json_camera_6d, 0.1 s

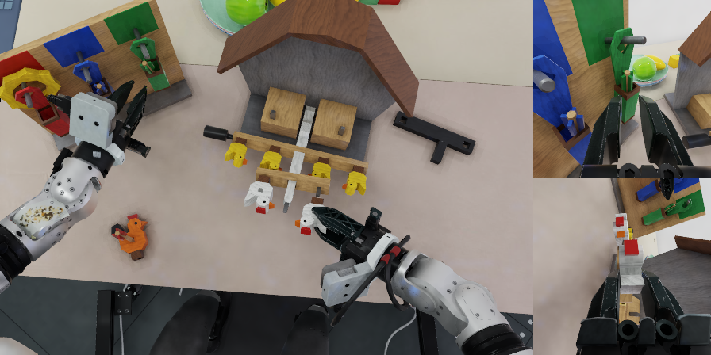R 70 55 682, -75 -45 49, 0 -73 -68, 18. L -180 -119 696, 37 -84 40, 92 38 -6, 16. Camera 820, 0 -24 -97
{"right": {"position": [0.070, 0.055, 0.682], "rotation": [-0.667, 0.509, -0.544, -0.001, -0.731, -0.683], "gripper": 0.018}, "left": {"position": [-0.180, -0.119, 0.696], "rotation": [0.105, -0.392, -0.914, 0.924, 0.379, -0.057], "gripper": 0.016}}

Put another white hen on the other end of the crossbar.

{"right": {"position": [0.071, 0.051, 0.691], "rotation": [-0.662, 0.511, -0.548, 0.012, -0.724, -0.689], "gripper": 0.000}, "left": {"position": [-0.180, -0.119, 0.697], "rotation": [0.105, -0.392, -0.914, 0.924, 0.379, -0.057], "gripper": 0.017}}
